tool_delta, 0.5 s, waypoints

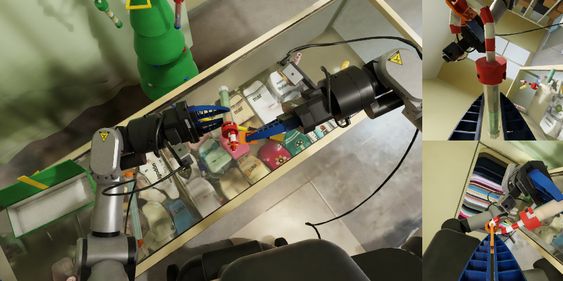R 84 584 159, -91 18 -38, 0 90 44, 4. L 32 665 240, 97 -14 21, 22 88 -41, 23. Camera 910, 0 97 25, 100 0 0

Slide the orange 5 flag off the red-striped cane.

R500501500504500509496 L500492502501503510477
